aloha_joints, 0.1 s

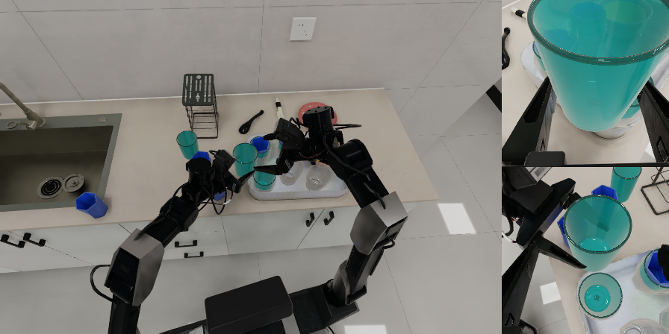R joints 11 106 -117 50 39 -29, 378 -164 272, 47 75 -46, 85 -53 1, 99. L joints -43 127 -106 -6 -17 7, 405 -117 182, 44 -86 -25, -89 -46 0, 67. Camera -3 -3 869, 49 -16 -85, -28 -96 2
[-0.752, 2.211, -1.855, -0.102, -0.301, 0.127, 0.63, 0.187, 1.842, -2.048, 0.881, 0.685, -0.497, 0.94]

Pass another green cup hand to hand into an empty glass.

[-0.752, 2.211, -1.855, -0.102, -0.302, 0.127, 0.25, 0.191, 1.844, -2.043, 0.874, 0.682, -0.495, 0.94]
